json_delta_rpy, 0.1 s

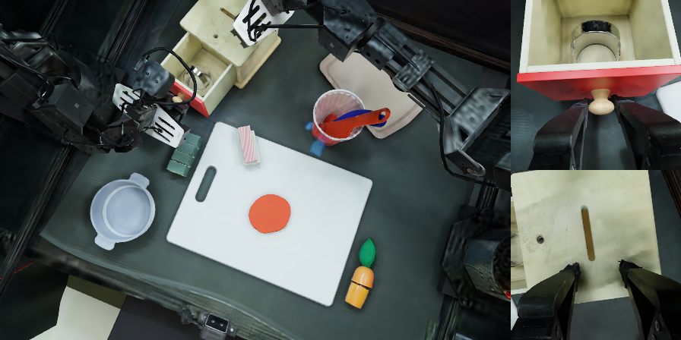R 244 152 121, 18 47 -86, 93 -37 -1, 36. L 66 241 49, 69 -17 -71, -25 -97 -1, 22. Camera -100 15 697, 14 4 -99, 37 -93 1

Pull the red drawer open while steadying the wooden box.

{"right": {"grip": 0.58}, "left": {"position": {"x": 0.1, "y": -0.1, "z": -0.4}, "rotation": {"roll": 0.2, "pitch": 0.0, "yaw": 0.1}, "grip": 0.62}}
